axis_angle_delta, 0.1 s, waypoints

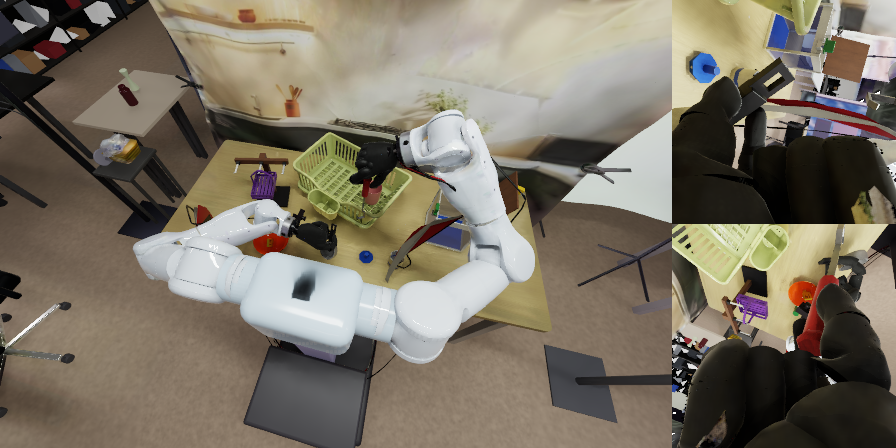R 339 -59 469, -29 9 -95, -26 -97 -1, 15, tips 19 -127 204, 12 -160 188, -4 -126 111, 10 -126 101, 20 -115 89. L 300 31 199, 38 -41 -83, -31 -90 30, 15, tips 16 142 194, 19 162 183, -1 135 104, 16 126 89, 28 121 85. Camera -138 -92 1042, 50 12 -86, 24 -97 0

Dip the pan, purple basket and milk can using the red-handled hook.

right position: -0.1 0.0 0.1; rotation: -0.08 0.88 -0.47 0.2; gripper: 0.0; thumb: 0.0 -0.1 0.0
left position: 0.2 -0.6 1.3; rotation: 0.22 -0.44 -0.87 9.2; gripper: 0.0; thumb: 0.0 0.0 0.0
